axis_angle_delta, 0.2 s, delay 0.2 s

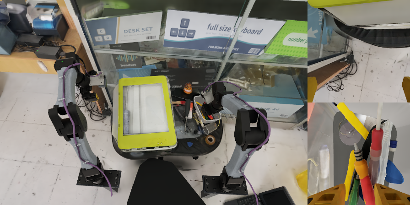R 394 -256 43, 23 12 -97, 40 -91 -2, 28. L 401 358 211, 23 -33 -91, -97 -14 -20, 93. Camera -154 29 995, 53 3 -85, 5 -100 0

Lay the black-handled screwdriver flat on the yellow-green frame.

right position: 0.4 4.3 6.7; rotation: -0.04 -0.73 -0.68 14.4; gripper: 4.4
left position: 0.0 0.0 0.0; rotation: 0.91 -0.41 -0.07 0.1; gripper: 9.3
